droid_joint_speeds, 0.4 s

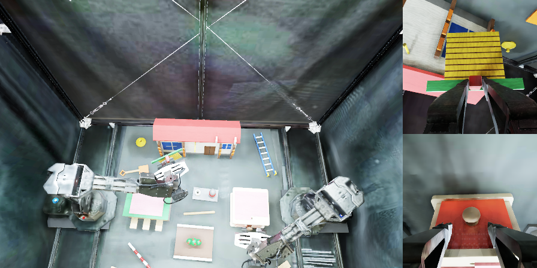R joints 36 1 32 -19 74 -40, -92 -219 87, 43 -4 -90, 8 100 0, 42. L joints 1 4 13 44 83 53, 160 127 200, 69 11 -72, -37 90 -22, 16. Camera -216 4 1238, 43 -1 -90, 2 -100 2

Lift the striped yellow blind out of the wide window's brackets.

[-0.34, -0.51, -0.09, 0.18, 0.16, 0.41, 0.34, -0.09, 0.30, -0.38, -0.08, 0.43, -1.06, 1.00]
